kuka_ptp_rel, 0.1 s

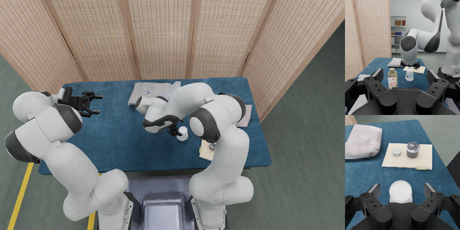R joints -6 23 41 -127 -44 100 118, 399 -130 124, -12 -71 -70, -99 17 0, 85. L joints 31 16 6 -118 -58 69 98, 451 305 323, -1 -99 -12, -100 1 0, 85. Camera -171 -34 1225, 51 -3 -86, -5 -100 1

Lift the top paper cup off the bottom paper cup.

R: PTP_REL {A1 0.04, A2 0.48, A3 -0.65, A4 -0.37, A5 -0.68, A6 0.73, A7 0.36}
R: GRIP(85.0)
L: GRIP(84.7)
